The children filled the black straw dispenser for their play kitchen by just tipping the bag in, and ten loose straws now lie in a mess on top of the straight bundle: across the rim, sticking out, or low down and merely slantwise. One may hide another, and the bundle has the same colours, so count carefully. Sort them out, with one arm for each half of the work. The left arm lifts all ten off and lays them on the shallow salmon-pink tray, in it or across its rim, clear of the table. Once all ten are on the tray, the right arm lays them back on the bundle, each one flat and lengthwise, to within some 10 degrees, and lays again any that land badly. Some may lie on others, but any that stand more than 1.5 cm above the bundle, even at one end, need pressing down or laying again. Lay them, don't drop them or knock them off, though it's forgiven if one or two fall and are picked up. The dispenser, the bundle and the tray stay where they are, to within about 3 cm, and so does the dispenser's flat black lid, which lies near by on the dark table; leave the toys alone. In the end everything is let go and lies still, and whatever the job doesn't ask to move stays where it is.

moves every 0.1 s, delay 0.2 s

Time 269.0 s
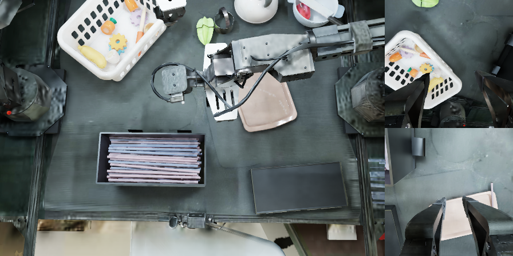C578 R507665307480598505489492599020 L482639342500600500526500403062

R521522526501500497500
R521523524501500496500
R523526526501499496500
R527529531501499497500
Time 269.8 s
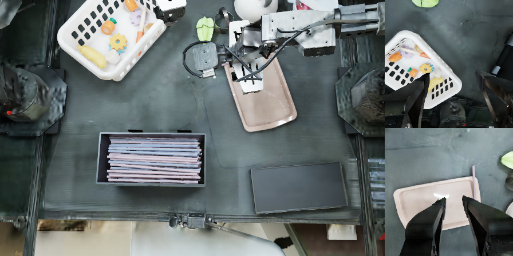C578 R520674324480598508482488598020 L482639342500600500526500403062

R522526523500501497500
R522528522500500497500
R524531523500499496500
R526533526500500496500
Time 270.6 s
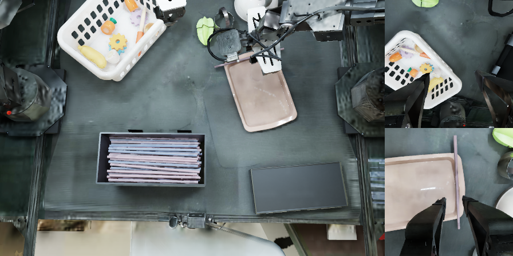C578 R532686340480597511476484596020 L482639342500600500526500403062

R517524511499501496500
R515522508499501496500
R514522506498501496500
R513520506498501496500
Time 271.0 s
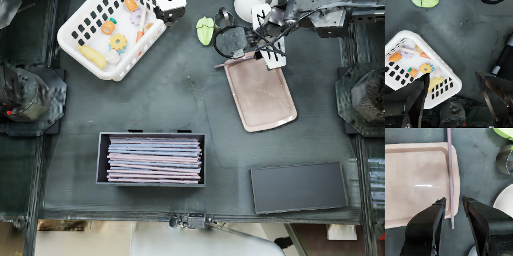C578 R535690345479597512475482595020 L482639342500600500526500403062

R514521505498501495500
R513521504498502495500
R514522504498502495500
R513521502497501495500
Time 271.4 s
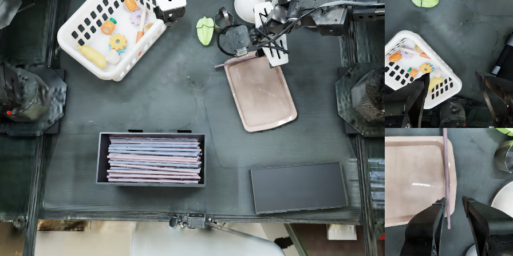C578 R536691347478597513474481595020 L482639342500600500526500403062

R511518501497501495500
R510517500497502495500
R509517499497502495500
R510517499497502495500
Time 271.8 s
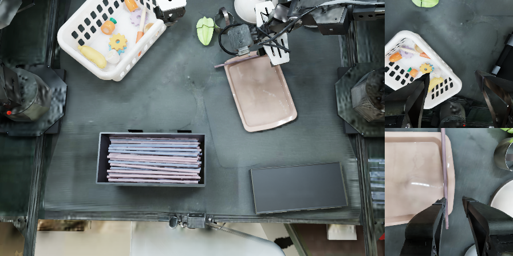C578 R537692348478597513474481595020 L482639342500600500526500403062

R510517499497502495500
R507512499498502497500
R504507499
R502504499
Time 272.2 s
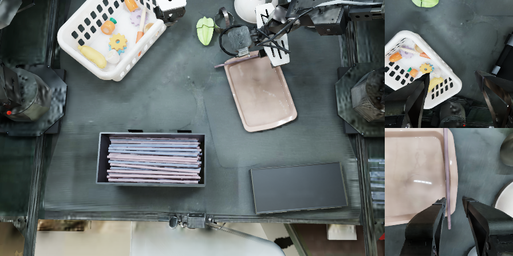C578 R539695348482598511474484595020 L482639342500600500526500403062

R501502500
hold
hold
hold
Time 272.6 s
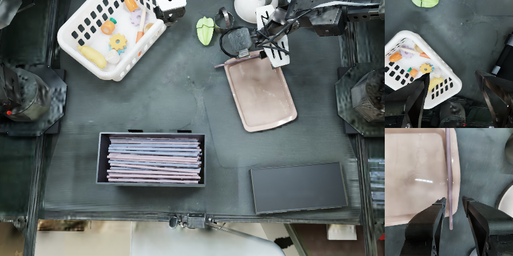C578 R539696347482598511475485595020 L482639342500600500526500403062

R500511500
R501524499
R500523499
R500518500
R500509500
R500503500
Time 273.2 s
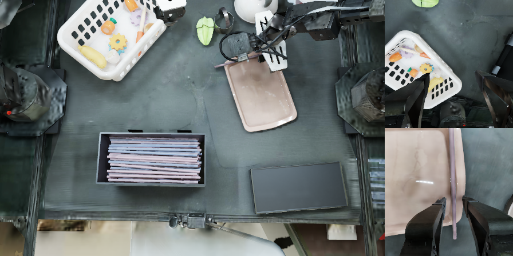C578 R539703347482598511475485596020 L482639342500600500526500403062

R502502499
R502501498
R502500498
R502500499
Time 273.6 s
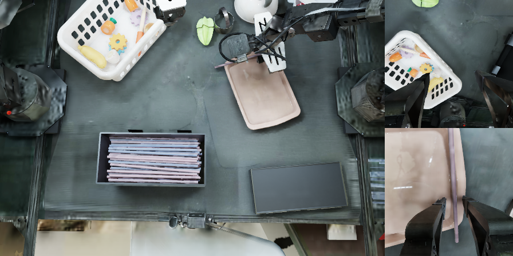C578 R539704348482598511475484596020 L482639342500600500526500403062

R502500499500500499479
R501499499500500499479
R501494497500499499491
R501489497
R498466498
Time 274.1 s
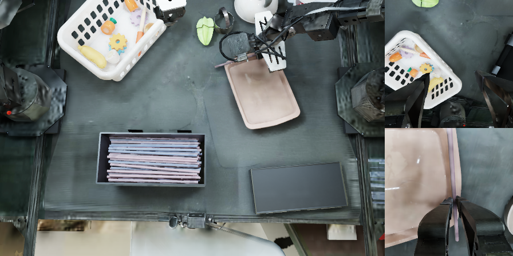C578 R540703348483598511476484596003 L482639342500600500526500403062

R496446499
R492454501
R493474501501499503497
R493488501
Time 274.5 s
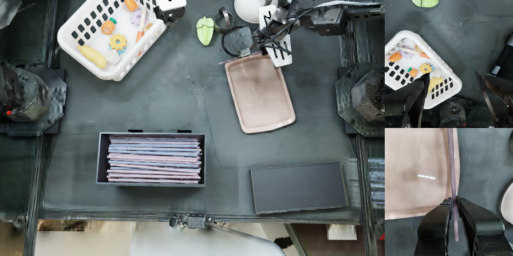C578 R541692347485598511476486596003 L482639342500600500526500403062

R492490502501499503497
R492491502502499503497
R492491503502499503497
R494494501
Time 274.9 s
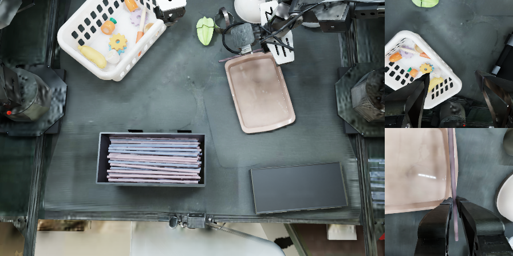C578 R541691347485598510476486596003 L482639342500600500526500403062

R496496501
R498497500
hold
hold
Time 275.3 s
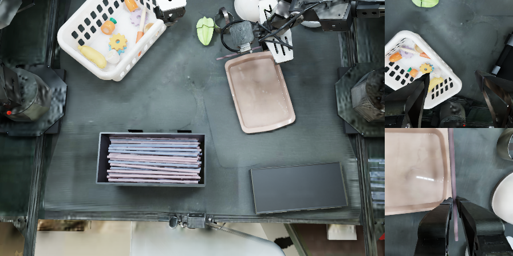C578 R540690347483598511475485596003 L482639342500600500526500403062

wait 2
R492490492498502500497
R484481484497503499497
R474472473496504499497
R468469467496504499497
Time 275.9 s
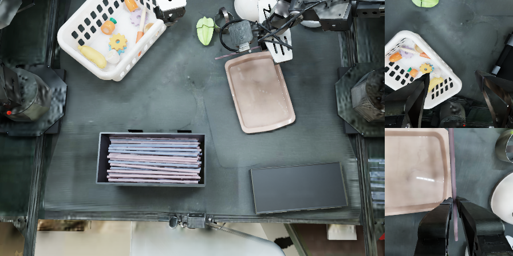C578 R537686345483598511477486596003 L482639342500600500526500403062

R469474468496503499497
R473480471497503499497
R474483473497503499497
R484491483498502498497
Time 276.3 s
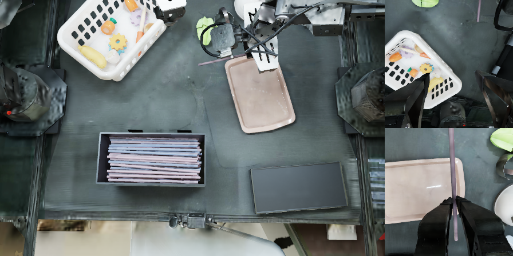C578 R526676334483598508481489598003 L482639342500600500526500403062

R482491483498502498497
R479489480498503499497
R474486475497503499497
R482491481
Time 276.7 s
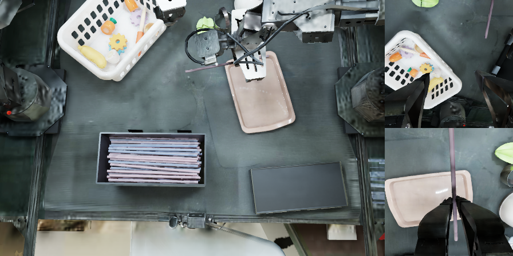C578 R519671327484598506484491598003 L482639342500600500526500403062

R482492482498502499497
R478491479498503499497
R474488473497503499497
R482493480
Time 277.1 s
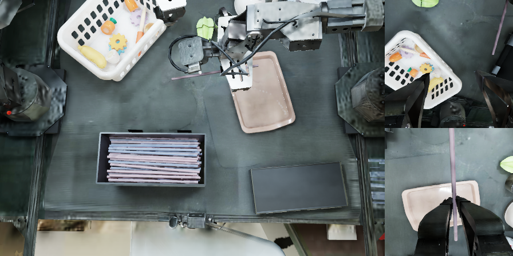C578 R512667320484599504487494599003 L482639342500600500526500403062

R482493482498502499497
R478492479498503499497
R473490474498503499497
R482493479
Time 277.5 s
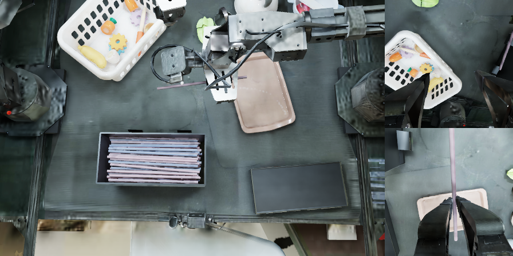C578 R504663312485599502490496599003 L482639342500600500526500403062

R482494480498502499497
R477494478498503499497
R472493473498503499497
R482495480
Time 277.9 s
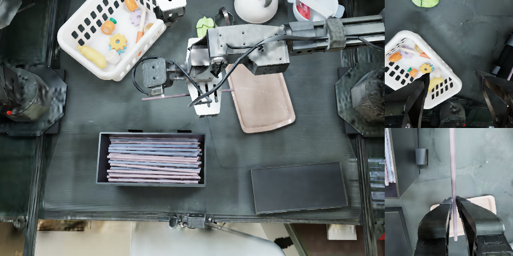C578 R496660304485599501493498600003 L482639342500600500526500403062

R483497479498501500497
R478497477497503500497
R473496471497503500497
R483497480
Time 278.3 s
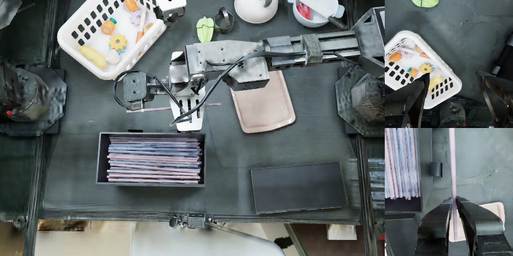C578 R489659296485599499495501600003 L482639342500600500526500403062

R484502479498502499497
R481506476498503500497
R480508472498503500497
R486516471497503500497
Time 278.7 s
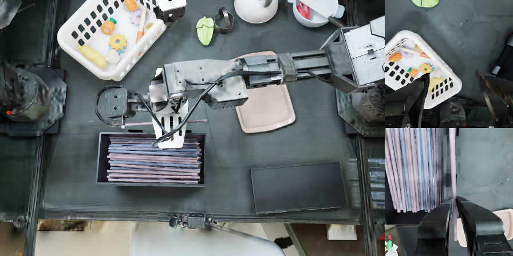C578 R481660288486599497498503600003 L482639342500600500526500403062

R492523475497504500497
R495516485498502500497
R501516493499501499497
R504518497
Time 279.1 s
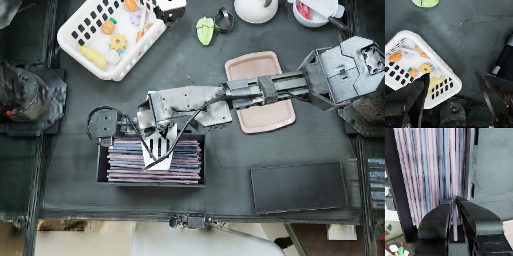C578 R478667278486599494501506600003 L482639342500600500526500403062

R504512500
R503500500
R503496500
R503495500
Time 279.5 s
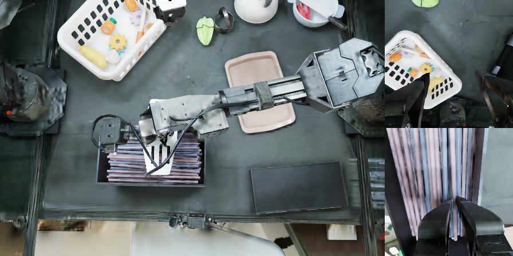C578 R478672278487599494502506600003 L482639342500600500526500403062

R502495500499501501514
R502494500499501501509
R503489500499501500506
R502482501
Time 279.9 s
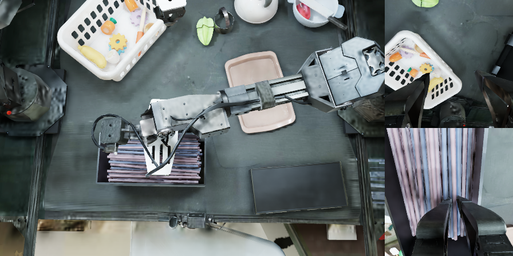C578 R478673278487599494502506600013 L482639342500600500526500403062

R502470503
R503462503
R501470503
R500481503
